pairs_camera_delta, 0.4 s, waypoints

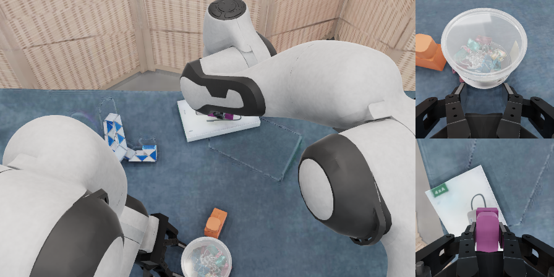R 34 -76 1104, 0 48 88, -18 86 -47, 29. L -63 264 979, 60 46 65, -15 87 -47, 51. Camera 1011, 0 -48 -88

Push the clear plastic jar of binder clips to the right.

R: position x=-3 y=-15 z=+21 rotation rx=+0.0 ry=+0.5 rz=+0.9 grip=-29 | L: position x=+26 y=+2 z=-2 rotation rx=-0.1 ry=-0.2 rz=-0.3 grip=+1
